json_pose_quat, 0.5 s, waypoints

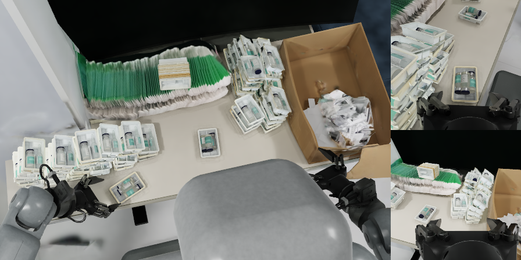R 301 -332 229, 80 22 -55, 26 -97 -2, 89. L 368 198 75, 25 -56 -79, -92 -40 -1, 89. Camera -18 38 1350, 38 -9 -92, -23 -97 0
{"right": {"position": [0.301, -0.332, 0.229], "rotation": [0.068, -0.874, -0.111, -0.468], "gripper": 0.089}, "left": {"position": [0.368, 0.198, 0.075], "rotation": [0.175, 0.792, -0.518, 0.273], "gripper": 0.089}}

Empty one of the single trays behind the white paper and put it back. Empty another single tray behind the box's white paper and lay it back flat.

{"left": {"position": [0.371, 0.193, 0.066], "rotation": [0.174, 0.789, -0.527, 0.265]}}
